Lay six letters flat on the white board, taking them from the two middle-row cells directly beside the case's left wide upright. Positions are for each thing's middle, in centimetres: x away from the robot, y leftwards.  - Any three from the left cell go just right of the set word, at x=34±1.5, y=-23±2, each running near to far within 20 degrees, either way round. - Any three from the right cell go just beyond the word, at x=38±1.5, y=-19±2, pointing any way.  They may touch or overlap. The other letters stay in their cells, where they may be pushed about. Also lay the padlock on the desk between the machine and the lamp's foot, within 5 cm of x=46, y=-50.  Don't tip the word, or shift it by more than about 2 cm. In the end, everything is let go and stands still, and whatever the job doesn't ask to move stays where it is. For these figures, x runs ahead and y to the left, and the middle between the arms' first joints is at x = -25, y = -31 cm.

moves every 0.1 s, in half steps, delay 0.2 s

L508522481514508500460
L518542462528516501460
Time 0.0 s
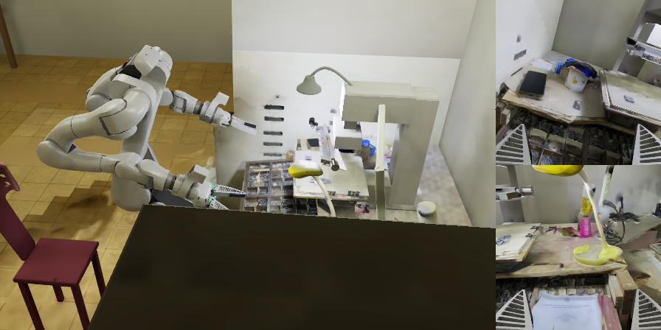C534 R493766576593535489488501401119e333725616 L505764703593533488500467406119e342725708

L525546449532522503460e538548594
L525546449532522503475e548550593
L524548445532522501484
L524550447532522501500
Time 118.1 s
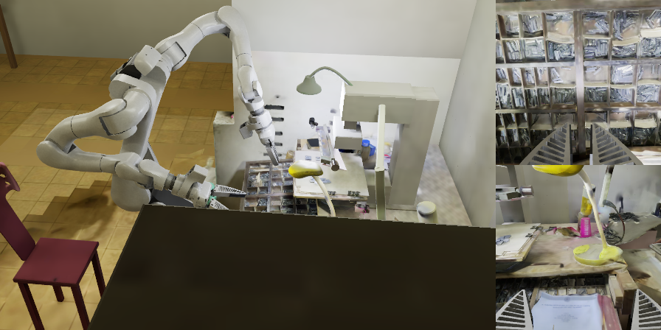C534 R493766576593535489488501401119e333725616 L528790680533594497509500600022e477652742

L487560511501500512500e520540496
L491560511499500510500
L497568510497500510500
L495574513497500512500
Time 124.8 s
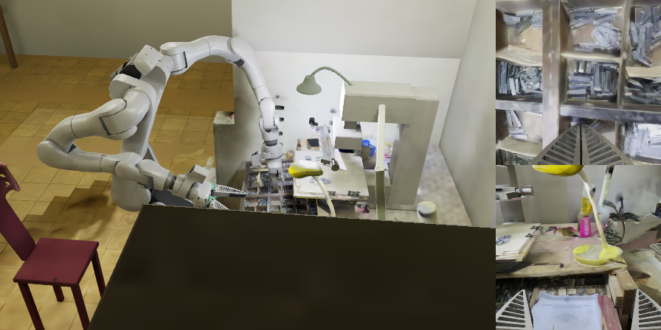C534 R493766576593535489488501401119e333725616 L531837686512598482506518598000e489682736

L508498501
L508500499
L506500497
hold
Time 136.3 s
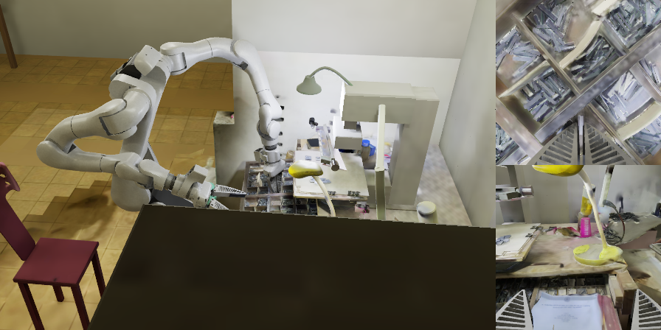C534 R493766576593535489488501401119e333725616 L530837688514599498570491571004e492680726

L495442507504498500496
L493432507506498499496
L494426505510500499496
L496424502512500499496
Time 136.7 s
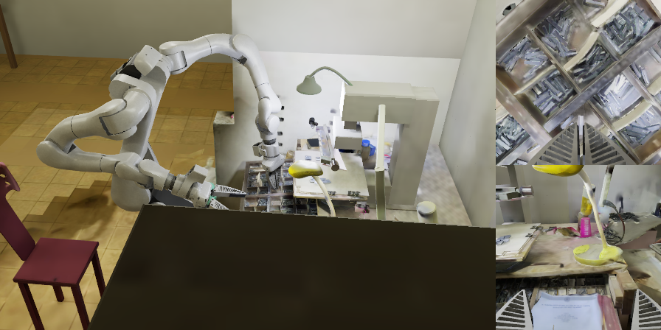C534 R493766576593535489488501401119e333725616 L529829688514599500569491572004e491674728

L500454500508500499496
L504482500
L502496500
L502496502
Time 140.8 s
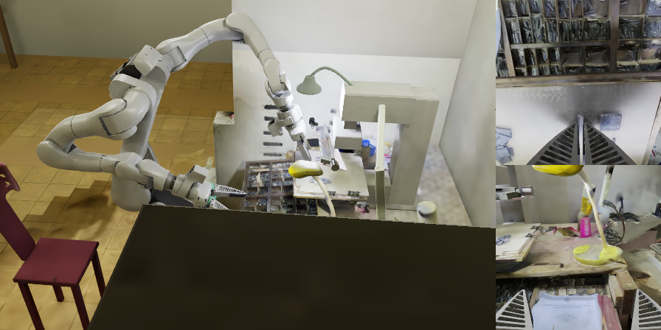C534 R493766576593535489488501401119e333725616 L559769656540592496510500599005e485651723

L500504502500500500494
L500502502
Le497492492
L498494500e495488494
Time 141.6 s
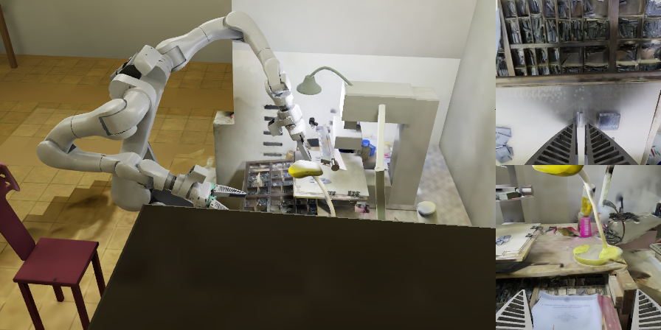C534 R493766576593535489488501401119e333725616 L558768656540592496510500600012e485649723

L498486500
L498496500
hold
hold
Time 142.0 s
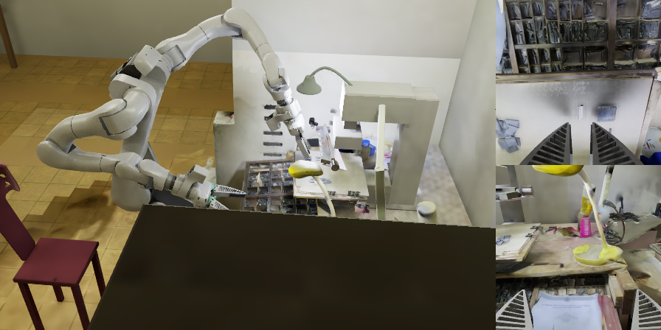C534 R493766576593535489488501401119e333725616 L557763656540592496510500599022e483647724

hold
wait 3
L471498511502506500500
L444494522504512502500
L435492531506514501500
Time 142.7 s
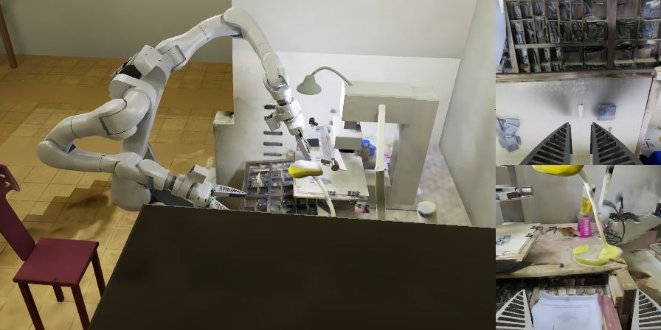C534 R493766576593535489488501401119e333725616 L556763656540592496511500599022e482646725

L464492520504508502500
L462498518506512501500
L446502526508518501500
L439504531508520503500
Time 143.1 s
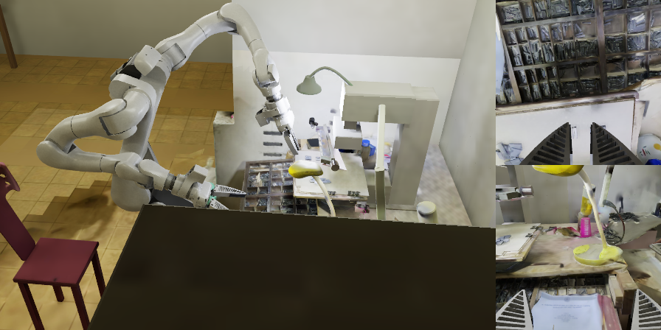C534 R493766576593535489488501401119e333725616 L545762660538592496519497598022e478644731

L449518530508524503500
L453532531510532503500
L459546529513534505500
L469552526513534505500
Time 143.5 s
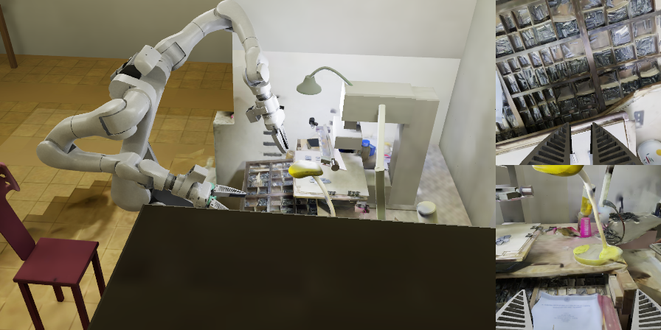C534 R493766576593535489488501401119e333725616 L535765666536593496535491593022e475643737

L476562523513536507500
L478568522511536507500
L484570524513534507500
L484572524513534507500
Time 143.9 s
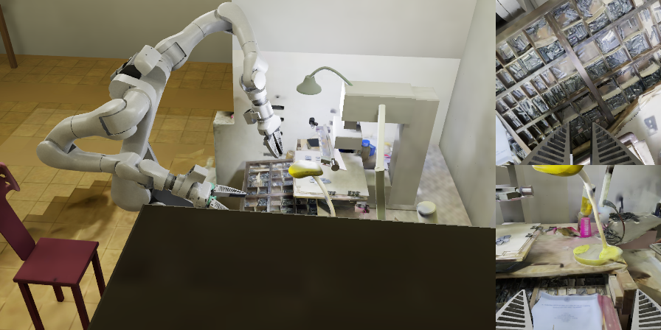C534 R493766576593535489488501401119e333725616 L530775670533594495558484580022e477646738

L486572522513534507500
L484572522513534507500
L486572522513536507500e524546495
L486574522513534507500e522548498
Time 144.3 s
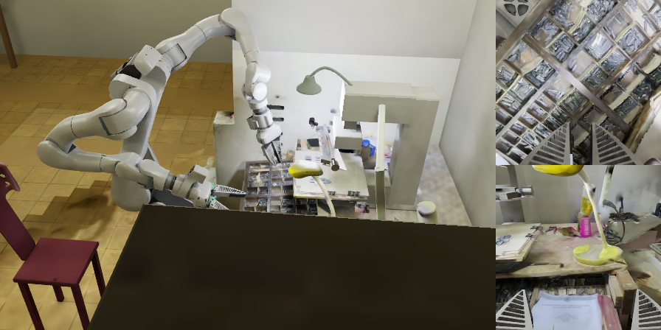C534 R493766576593535489488501401119e333725616 L528787674529595495576480561022e481652737

L484576524511532509500
L484574522511534509500
L486574524511534509500
L490574521511536509500
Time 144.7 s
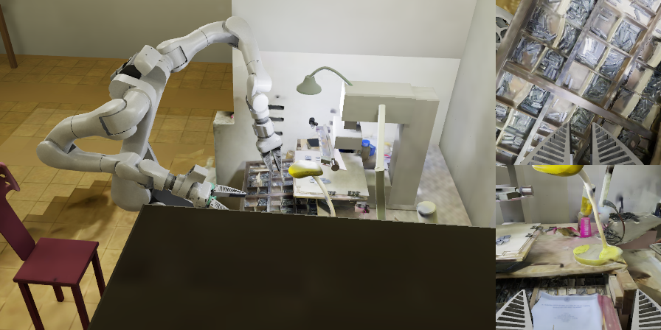C534 R493766576593535489488501401119e333725616 L527801678525597496590478538022e485660735

L494568519509532509500
L495558511505526510500
L497548508505522508500
L496528502502512504500
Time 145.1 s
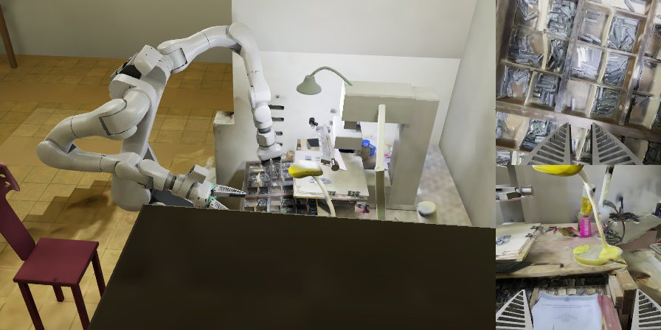C534 R493766576593535489488501401119e333725616 L527814682519598498597481514022e488665731

L496524502500510504500
L499526506502512504500
L498524504502510504500
L498522502502508504500
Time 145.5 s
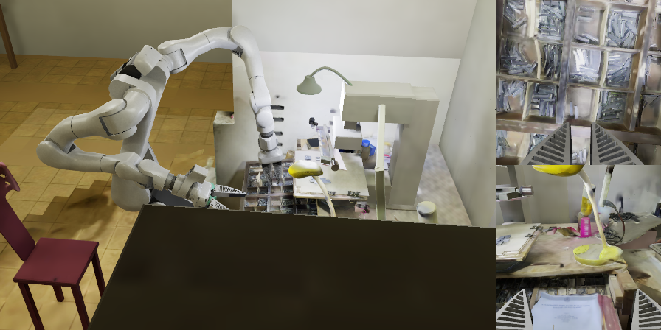C534 R493766576593535489488501401119e333725616 L527820683516599498599484504022e490667728

L498520502502508504500
L498516502500508502500
L496516502500506502500e502512500
L496516502500506502500
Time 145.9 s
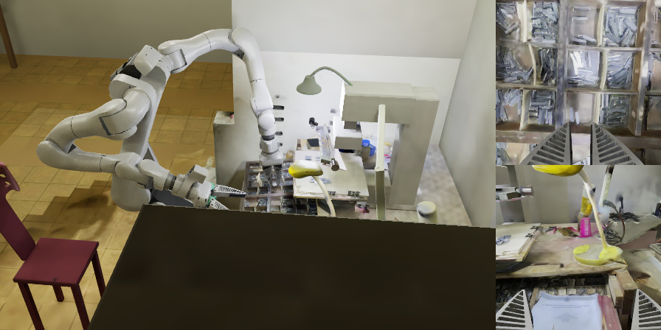C534 R493766576593535489488501401119e333725616 L527823684514599499599485498022e491668726

L496516502500506504500
L496512502
L498506500
L496504500
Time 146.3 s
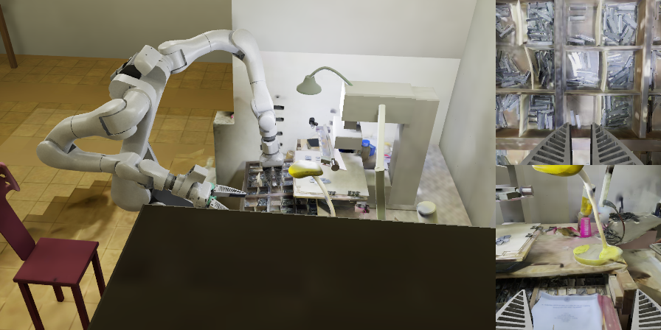C534 R493766576593535489488501401119e333725616 L527825685513599499599487494022e491670725

L496504500
L496504500
L498504500
L498504500
L498504500
L496504500
L496504500
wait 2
L500512498500500500478
L500520498498500502478
L504524498498500502495
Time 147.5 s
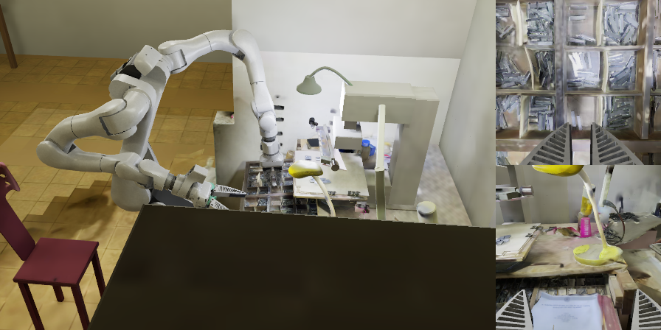C534 R493766576593535489488501401119e333725616 L527826685513599499599487494013e491670725

L506526499
L504528498
L502524496
L502518496
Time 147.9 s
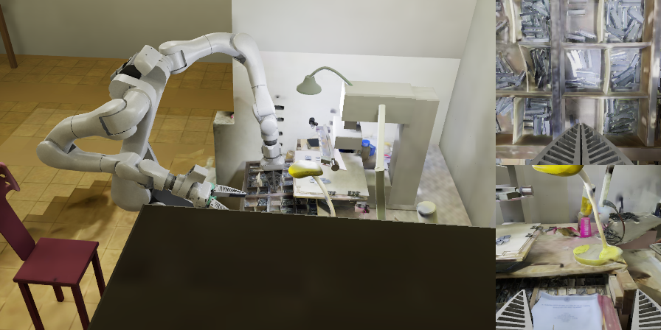C534 R493766576593535489488501401119e333725616 L528831685512599498599488494000e492674724

L504508496
L503506494
L503508494
L503510494
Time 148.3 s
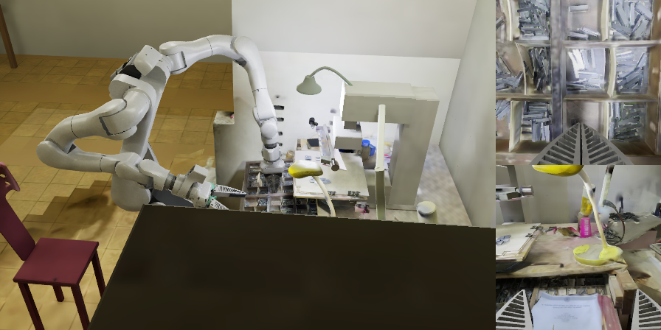C534 R493766576593535489488501401119e333725616 L528834685511599498599489494000e493677722

L504510496
L504508496
L504506496
L504504496
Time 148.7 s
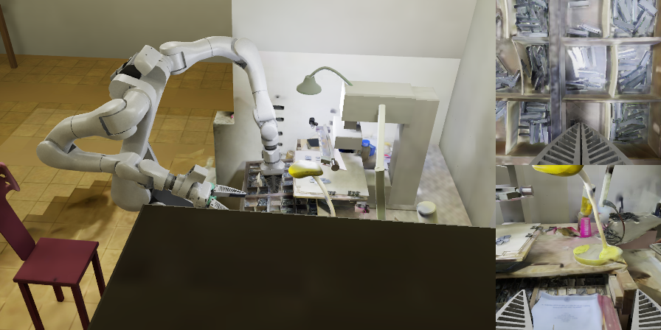C534 R493766576593535489488501401119e333725616 L528836684511599498599489494000e493678722

L504502496
L504500496
L504498496
L504498496
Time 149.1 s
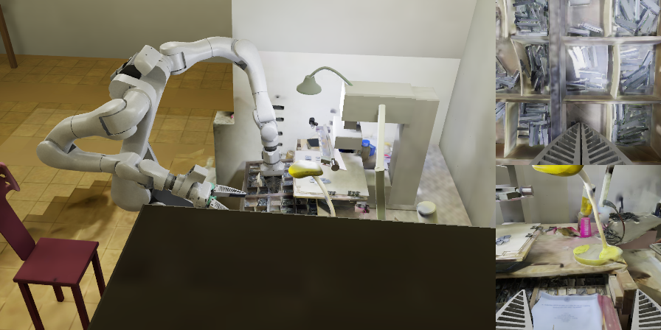C534 R493766576593535489488501401119e333725616 L528837684511599498599489494000e493679721

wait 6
L500502500500500502500
hold
L500502500
hold
L500502500
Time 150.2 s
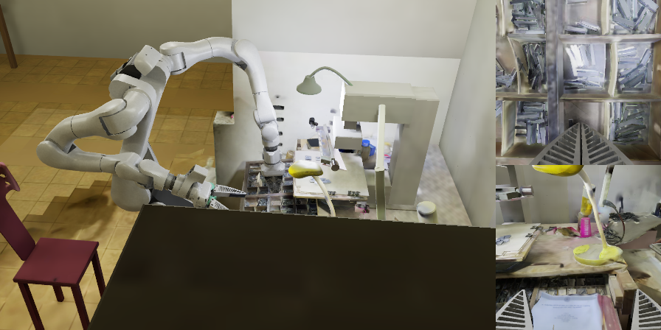C534 R493766576593535489488501401119e333725616 L528837684511599498599489494000e494679721

hold
L498502500
L500502502
L501502506
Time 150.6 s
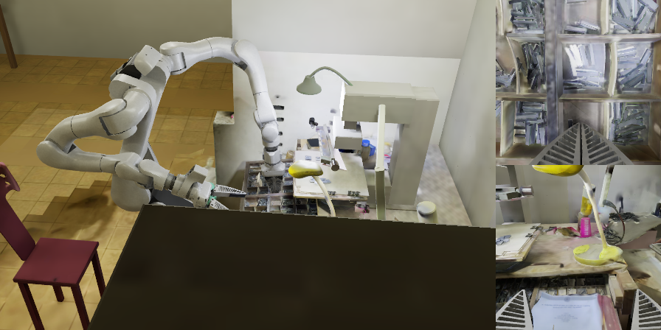C534 R493766576593535489488501401119e333725616 L528837684511599498599489494000e494679721

L503500508
L503500510
L503500512
L505500513
L506500515
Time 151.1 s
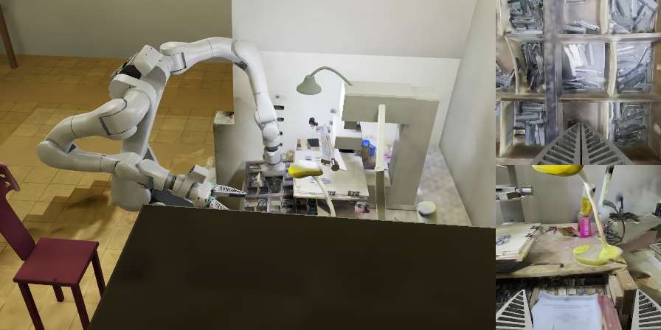C534 R493766576593535489488501401119e333725616 L528837684510599497599489493000e494679721

L508500517
L508500519
L508500521
L506500517
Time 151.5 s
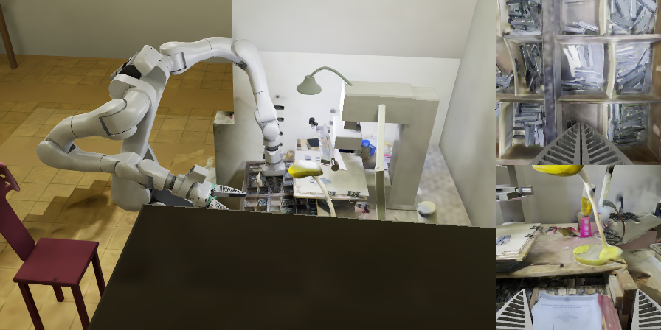C534 R493766576593535489488501401119e333725616 L529837684510599497599490493000e493679722

L504500516
L503500514
L503500512
L501498512
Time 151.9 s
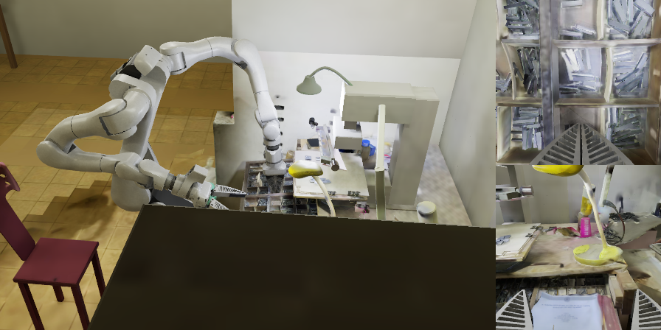C534 R493766576593535489488501401119e333725616 L530837685510599497599489493000e493679722

L501498512
L501498512
L501498510
L501492508
L499486508
L497474508
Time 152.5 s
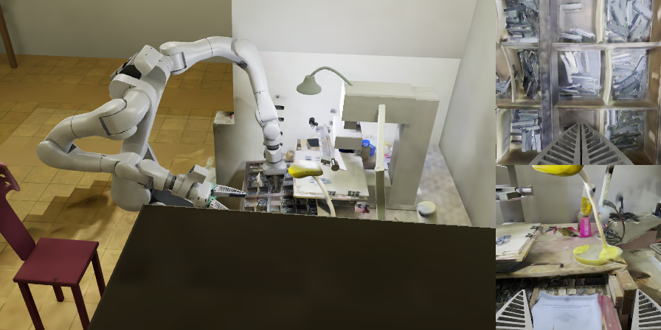C534 R493766576593535489488501401119e333725616 L530837686511599497599489493000e493678722

L495466509
L495460509
L495460509502498498500
L494468503503498494523
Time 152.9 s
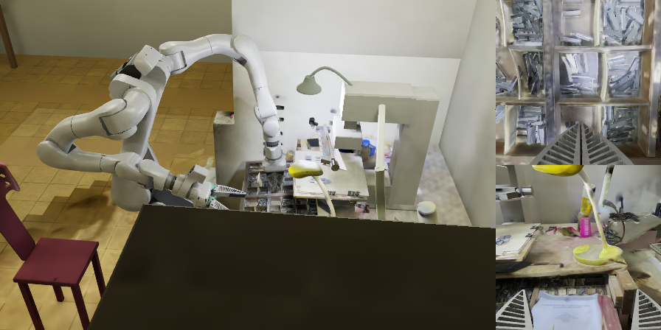C534 R493766576593535489488501401119e333725616 L529832686511599497599489493000e492675724

L492474497503500492523
L494484497502502496516
L496492502
L500498504
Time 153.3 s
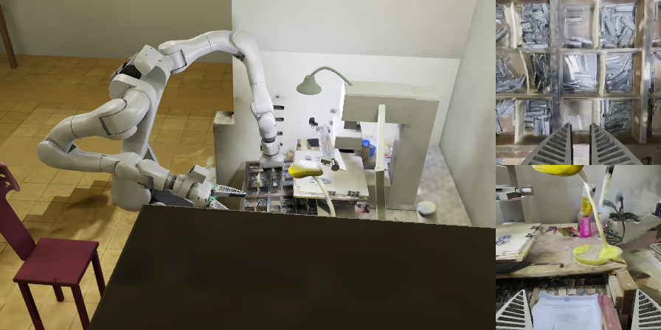C534 R493766576593535489488501401119e333725616 L528827686515599499599485493020e491671725

L500498504
L500498504
L499498506
L499498506
L500498504
L500500504
L501500506
L501498506
L500498504
L500500504
L500508502498482502487
L502514498494466503487
L501526506498478502495
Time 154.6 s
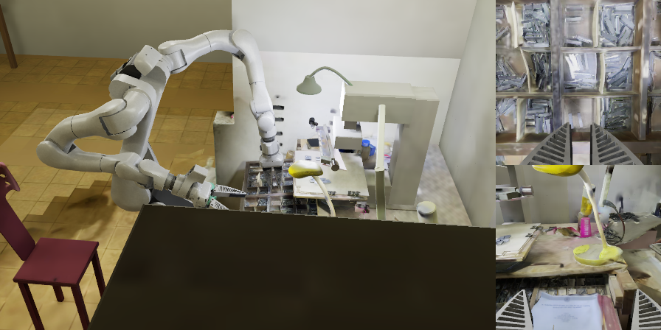C534 R493766576593535489488501401119e333725616 L528826685515599498599485495018e491671726

L501532512502492502500
L500528504
L500524500
L498520498
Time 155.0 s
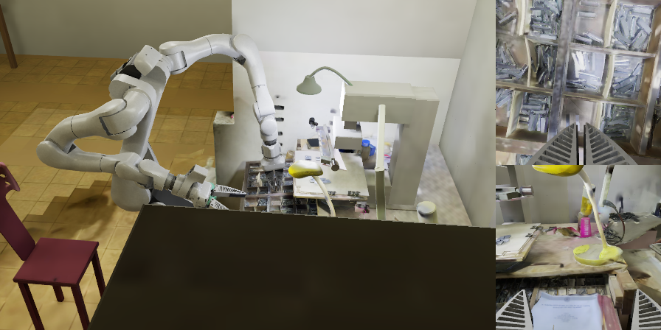C534 R493766576593535489488501401119e333725616 L529830685514599499599486507006e492675726

L500516498
L500514498
L500510498
L500510500
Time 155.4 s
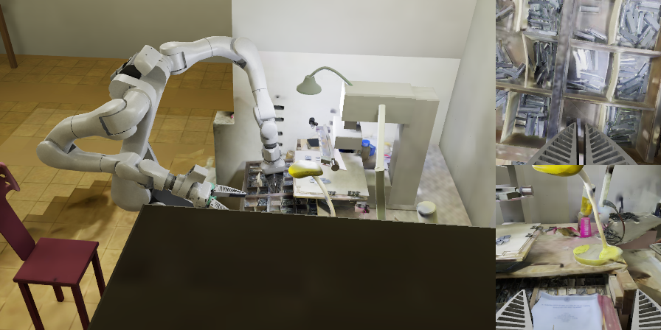C534 R493766576593535489488501401119e333725616 L529834685514599499599486508006e493678724

L500510500
L498508500
L498506500
hold
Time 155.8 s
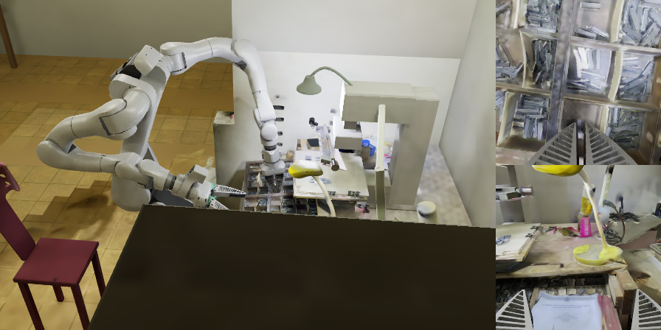C534 R493766576593535489488501401119e333725616 L529836685514599499599486508006e493680723

hold
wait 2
L502502500
L502504498
L500506498
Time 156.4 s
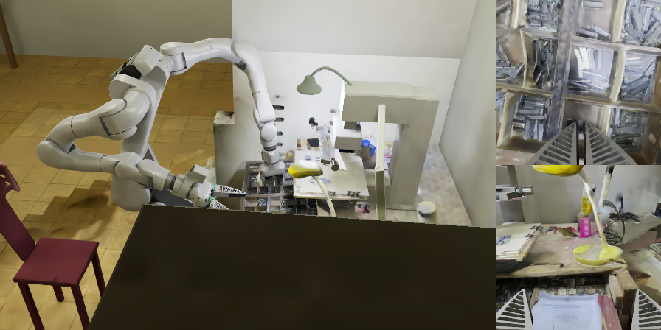C534 R493766576593535489488501401119e333725616 L529836685514599499599486508006e493680723

L500506500
hold
L500502500
L500502500
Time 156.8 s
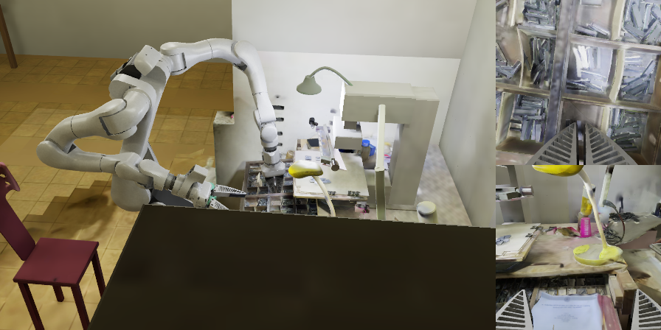C534 R493766576593535489488501401119e333725616 L530837684514599499599486508006e493681723

L500502500
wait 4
L500502500498502500493
L500502500498502500493
L498502504
L498502504
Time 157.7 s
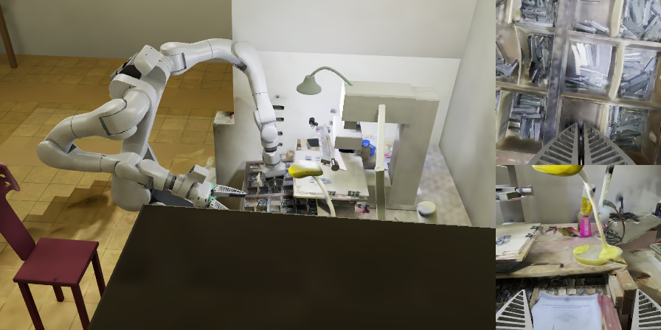C534 R493766576593535489488501401119e333725616 L530838684514599498599486507003e493681723

L496496504
L496490504
L495472507
L495458509
L493442509504498500497
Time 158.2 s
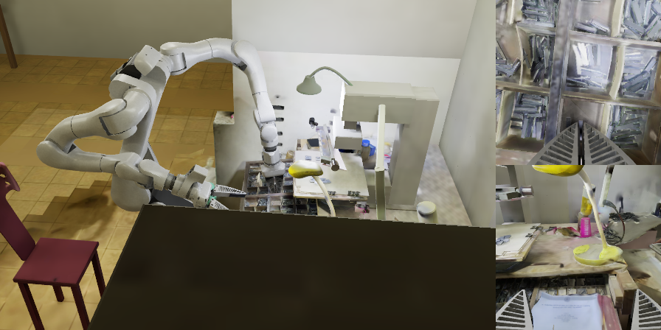C534 R493766576593535489488501401119e333725616 L529836684514599497599486507003e493680724

L491432509
L494426505506498499497
L496424504508498499497
L500452504
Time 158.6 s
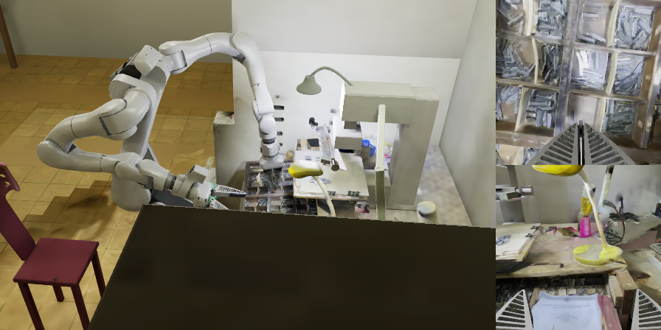C534 R493766576593535489488501401119e333725616 L527826685514599500599486507003e491672726

L502482502
L498496502
L498498502
L498498502
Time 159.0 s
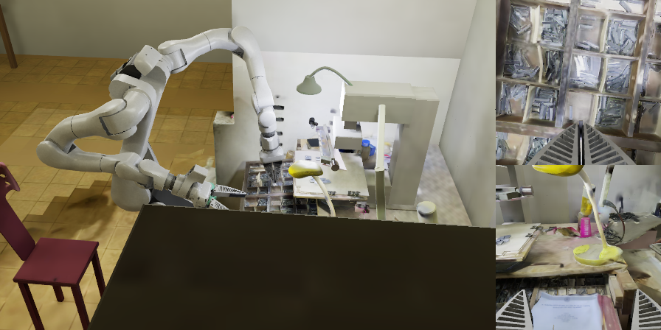C534 R493766576593535489488501401119e333725616 L527818685514599502599485507003e490667727

L498498502
L498498502
L498498502
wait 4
L495482490496486496497
L494466481491472491497
L496460482489466489497
L492460485489466491497
L494456483489466493497
L498450482489466493497
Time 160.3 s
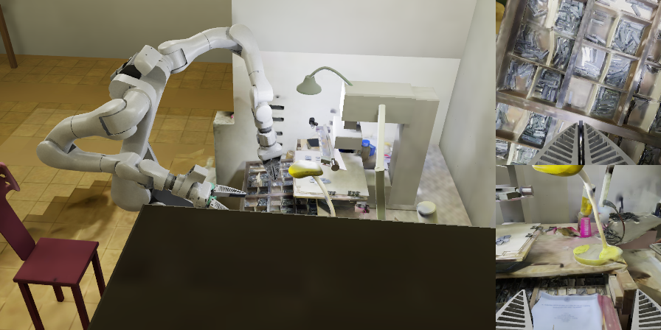C534 R493766576593535489488501401119e333725616 L526810680520598499594481527003e488665732

L506440479489466493497
L512432477487464493497
L516428476487464491497e481480526
L518426476487466491497e480480524
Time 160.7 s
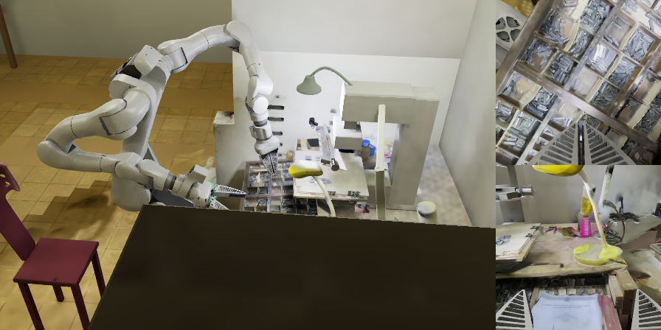C534 R493766576593535489488501401119e333725616 L525800677524597498584481551003e485663737

L512430479487466495497
L514428478487464493497
L520426476489464491497
L520428476489464493497
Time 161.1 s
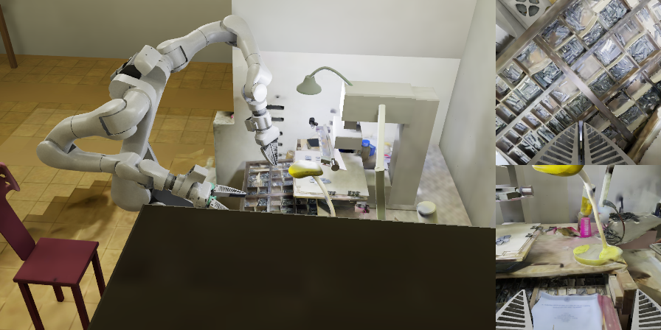C534 R493766576593535489488501401119e333725616 L526786672528596496568483572003e481658740

L523430473487464493497
L525434471487464493497
L535442470487464493497
L545448467489466493497
